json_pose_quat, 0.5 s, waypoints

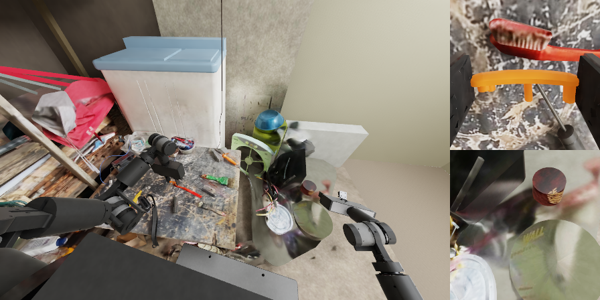R 628 -392 73, 75 1 -66, -3 -100 -4, 86. L 511 417 53, 0 1 -100, -1 -100 -1, 49. Base. Head 16 44. Camera 147 21 745, 69 19 -70, 27 -96 0
{"right": {"position": [0.628, -0.392, 0.073], "rotation": [0.012, -0.912, 0.021, -0.410], "gripper": 0.086}, "left": {"position": [0.511, 0.417, 0.053], "rotation": [0.003, -1.000, 0.006, 0.000], "gripper": 0.049}, "base": [0.000, 0.000, 0.000], "head": [0.277, 0.765]}

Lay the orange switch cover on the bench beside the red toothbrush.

{"left": {"position": [0.561, 0.465, 0.028], "rotation": [0.003, -1.000, -0.001, -0.001], "gripper": 0.038}}
